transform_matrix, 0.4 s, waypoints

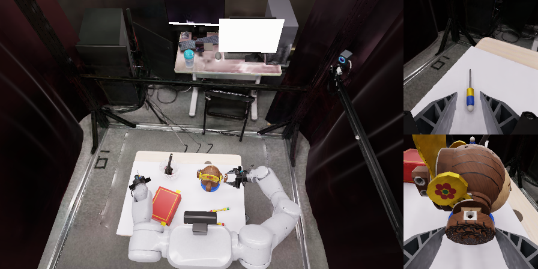R 442 -146 161, 14 82 -55, 99 -16 0, 58. L 460 446 69, 69 38 -62, 49 -87 0, 28. Camera -105 -16 1518, 54 3 -84, 4 -100 -1
right matrix: 0.090 0.986 0.138 0.442 0.541 -0.165 0.825 -0.146 0.836 0.000 -0.548 0.161; gripper: 0.058
left matrix: 0.540 0.486 0.688 0.460 0.298 -0.874 0.383 0.446 0.787 -0.002 -0.617 0.069; gripper: 0.028

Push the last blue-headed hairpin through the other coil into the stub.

right matrix: 0.088 0.986 0.138 0.442 0.540 -0.164 0.825 -0.146 0.837 0.002 -0.548 0.161; gripper: 0.016
left matrix: 0.541 0.484 0.688 0.469 0.296 -0.875 0.383 0.450 0.787 -0.003 -0.617 0.033
